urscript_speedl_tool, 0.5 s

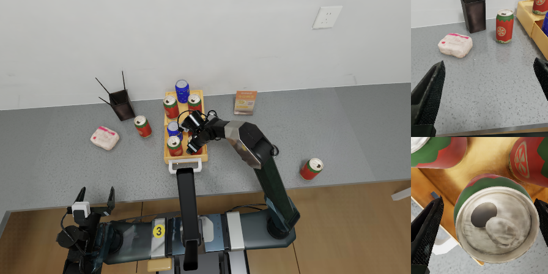R -66 887 487, -33 91 25, 60 -1 80, 88. L -393 774 239, -3 8 100, 100 6 2, 89. Camera 978, -2 86 51, 100 2 0

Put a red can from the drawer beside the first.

speedl(in_tool([0.005, 0.000, -0.005, -0.01, 0.01, -0.01]), a=5) # right
rq_move(188) # right
speedl(in_tool([0.000, 0.000, 0.000, 0.00, 0.00, 0.00]), a=5) # left
rq_move(0) # left
